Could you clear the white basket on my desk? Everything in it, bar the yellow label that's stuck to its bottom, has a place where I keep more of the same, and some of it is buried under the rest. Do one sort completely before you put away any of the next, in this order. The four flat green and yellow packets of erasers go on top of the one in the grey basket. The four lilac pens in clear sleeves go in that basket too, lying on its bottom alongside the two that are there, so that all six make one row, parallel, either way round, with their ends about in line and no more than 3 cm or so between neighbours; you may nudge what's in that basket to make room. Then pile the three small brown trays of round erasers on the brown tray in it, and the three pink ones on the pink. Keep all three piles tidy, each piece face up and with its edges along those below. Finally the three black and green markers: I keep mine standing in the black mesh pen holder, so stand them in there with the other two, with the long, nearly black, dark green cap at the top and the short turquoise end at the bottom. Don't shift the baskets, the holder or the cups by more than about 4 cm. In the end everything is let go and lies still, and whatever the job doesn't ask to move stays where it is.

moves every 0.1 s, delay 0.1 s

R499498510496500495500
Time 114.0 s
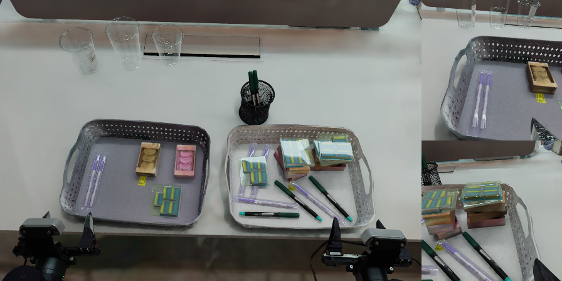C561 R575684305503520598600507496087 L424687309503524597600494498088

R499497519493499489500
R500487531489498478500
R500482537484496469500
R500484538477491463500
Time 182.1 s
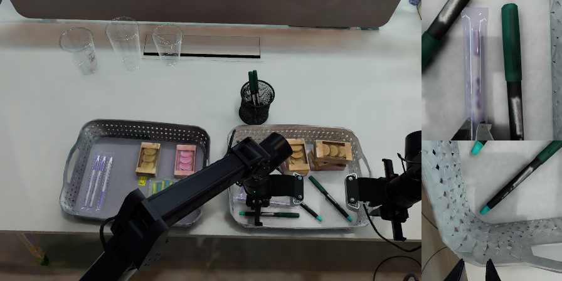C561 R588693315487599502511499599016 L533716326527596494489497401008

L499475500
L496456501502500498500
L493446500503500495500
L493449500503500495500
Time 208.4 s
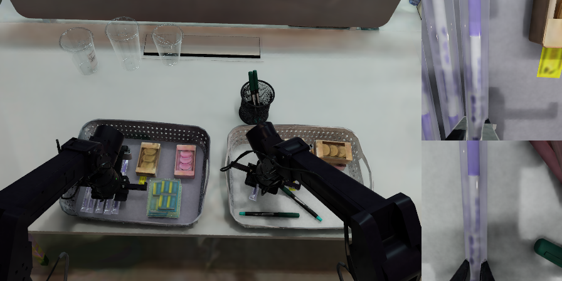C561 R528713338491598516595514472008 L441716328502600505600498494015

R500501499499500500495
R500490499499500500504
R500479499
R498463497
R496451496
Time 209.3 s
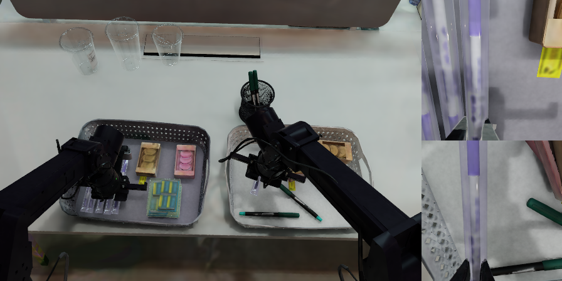C561 R527696335491599514595512472008 L441716328502600505600498494015

R500495502
R500495503
R500495503
R500495503
R500495503
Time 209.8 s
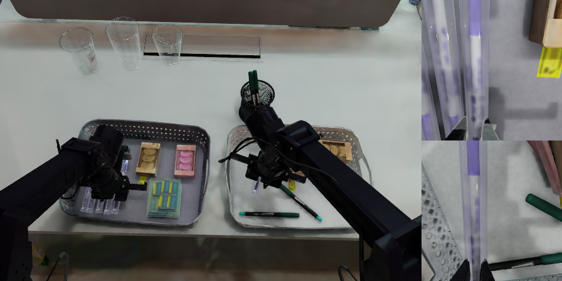C561 R527696334491599514595512471008 L441716328502600505600498494015

R500497502
R500498501
R499499501
hold
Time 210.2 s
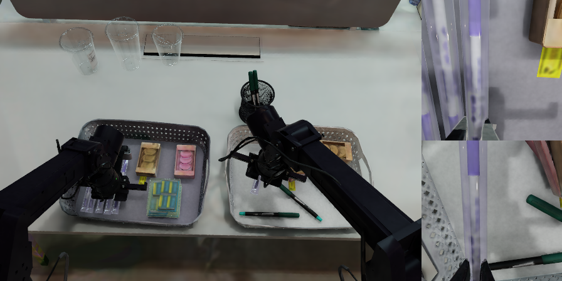C561 R527694335491598515595513471008 L441716328502600505600498494015

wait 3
R500491499499504500500
R499481497497509499500
R498471492494520499500
R498467487490528498500
R498474482489531497500
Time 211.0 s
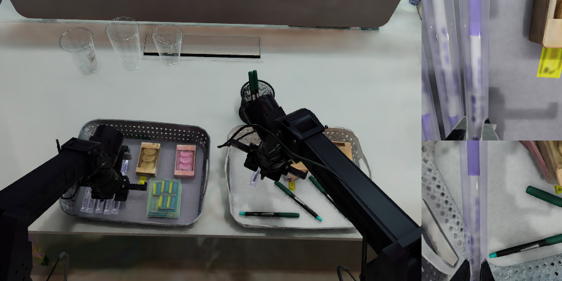C561 R525684335492599515589514457008 L441716328502600505600498494015

R498482479489530496500
R498504479489531495500
R499521482490532494500
R501537488490538492500
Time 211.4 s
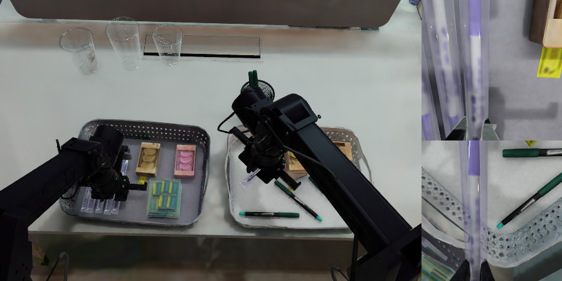C561 R523679329498600505567505426008 L441716328502600505600498494015

R501543492491542491500
R502547495492543490500
R502548497494542490500
R503545498496533491500
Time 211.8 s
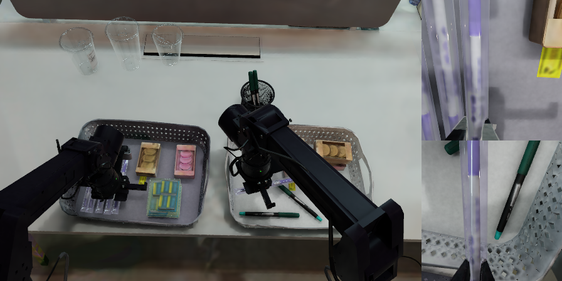C561 R523695327508599493523491403008 L441716328502600505600498494015

R503542497497525492500
R503532498499513495500
R502525498499506497500
R502517498
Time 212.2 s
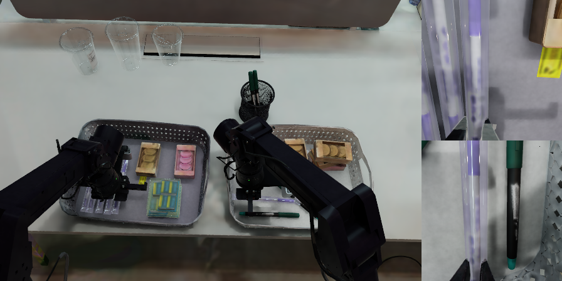C561 R523709327512599487495488401008 L441716328502600505600498494015

R503513497
R503508497
R503505497
R504503496499500498514
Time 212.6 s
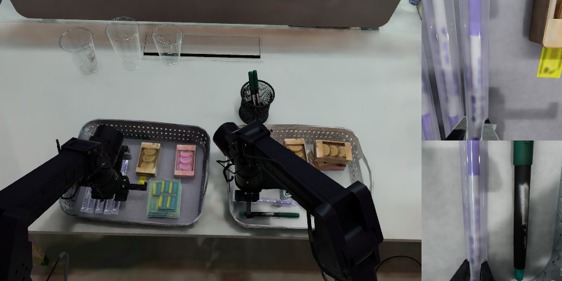C561 R522712327511599488494489401008 L441716328502600505600498494015

R504503496499500498507
R504502496
R502500498
R502500497
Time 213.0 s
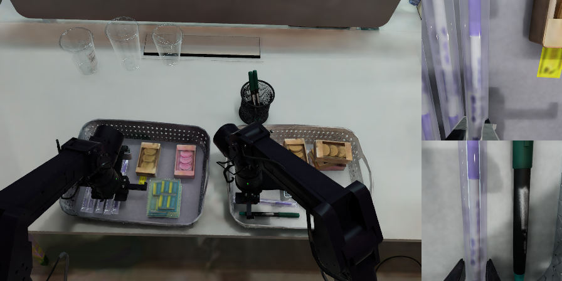C561 R523713327512598488494488401016 L441716328502600505600498494015

R501500498
hold
hold
hold
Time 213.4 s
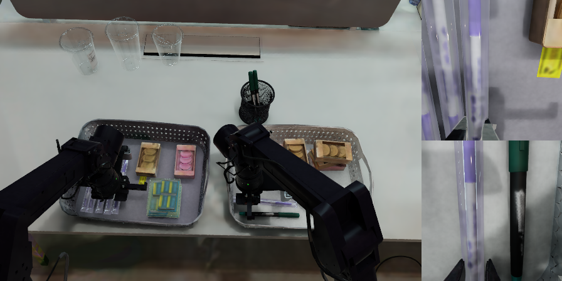C561 R523713327513598487494488401015 L441716328502600505600498494015

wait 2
R500487500 L500487500
R500474500 L500474500
R514467497501493501500 L504456500500507500515
R527466494502487502500 L508446499500513499515
R544470492504476502500 L522451496499520498508
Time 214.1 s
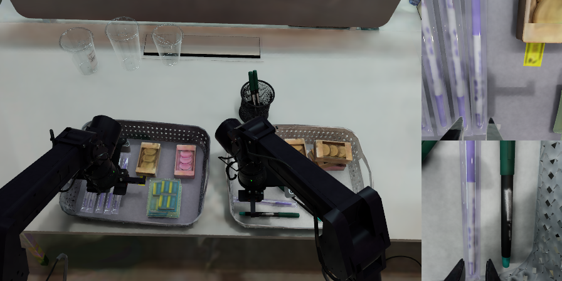C561 R526704326513599489498489401015 L442705329503600506600498490025

R554473491506468503500 L535460495498524497500
R555475493508461503500 L550476494498529495500
R552476495510458502500 L557489495498532495500
R550478495511456500500 L560497496499535495500
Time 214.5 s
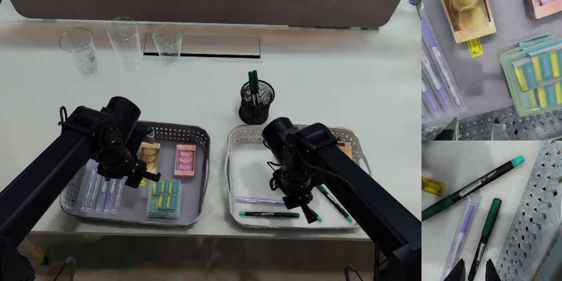C561 R546693321511599500535496406015 L457691329508600505591495460029

R550478495512455499500 L561498497500536494500
R550478496512455496500 L560498498502536493500
R549478496512455495500 L560498498503536493500
R549477496512456493500 L560498498504536493500
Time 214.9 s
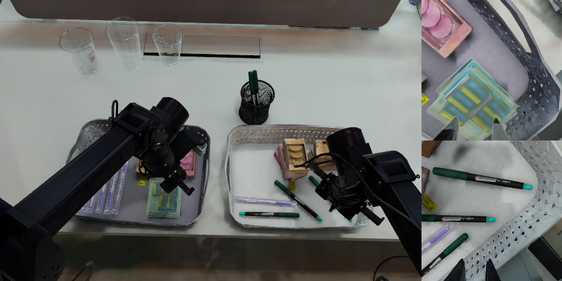C561 R567684317508598518577506436015 L480691329515599501564491424029

R550476495513457492500 L561498498504536493500
R550476495512461491500 L562499498504535493500
R548477495510464491500 L563499497504534493500
R537482498507473493500 L561501496504529493500
